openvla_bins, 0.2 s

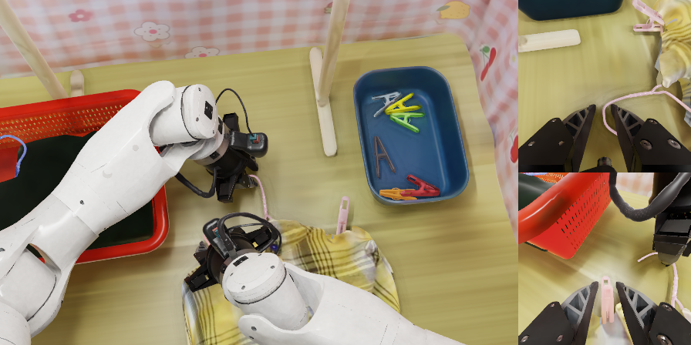R -75 115 1057, -37 -21 90, 82 -54 21, 30. L -14 4 1116, 42 35 84, -6 93 -36, 25. Camera 1057, 0 -36 -93

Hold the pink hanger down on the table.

128 128 128 128 128 128 80 128 128 128 128 128 128 63
